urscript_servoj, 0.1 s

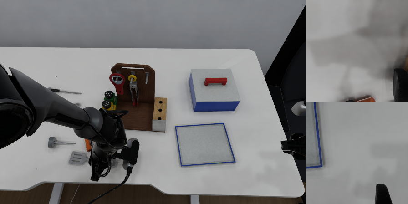R joints -21 68 -23 16 30 -33, 205 -352 157, 33 0 -94, -1 -100 0, 36. L joints -47 124 -50 27 39 25, 210 159 15, 4 35 -94, -99 11 0, 15. Camera 9 -10 634, 56 1 -83, 2 -100 0
servoj([-0.3619, 1.1946, -0.3950, 0.2878, 0.5282, -0.5744]) # right
rq_move(164) # right
servoj([-0.8265, 2.1580, -0.8727, 0.4783, 0.6783, 0.4277]) # left
rq_move(216) # left

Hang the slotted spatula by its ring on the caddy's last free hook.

rq_move(161) # right
servoj([-0.8273, 2.0864, -0.8732, 0.4321, 0.7360, 0.4764]) # left
rq_move(255) # left
